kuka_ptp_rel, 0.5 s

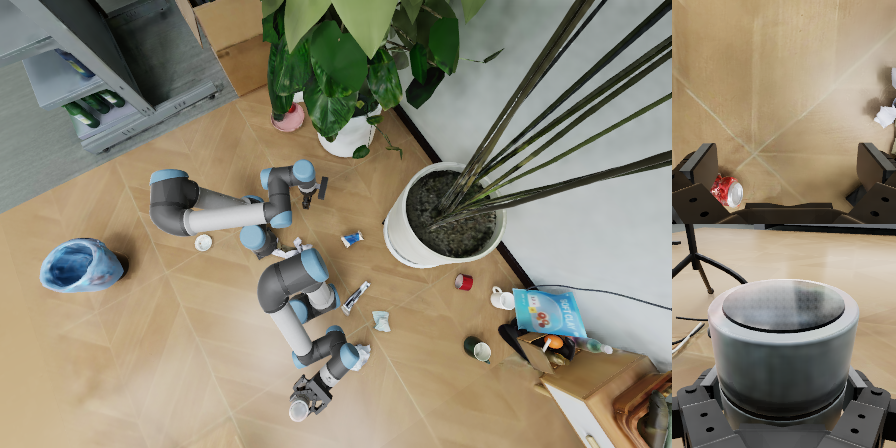R joints -279 -108 150 -187 -153 32, -132 -501 334, -94 -23 -26, -24 97 0, 64. L joints -205 -116 115 -88 -90 19, 330 201 308, -2 1 -100, -69 -73 1, 85. Camera 222 -190 1437, 12 19 -97, 85 -53 0

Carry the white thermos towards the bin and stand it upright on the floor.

R: PTP_REL {A1 -9.27, A2 2.38, A3 -1.67, A4 9.50, A5 -1.39, A6 10.85}
R: GRIP(24.4)
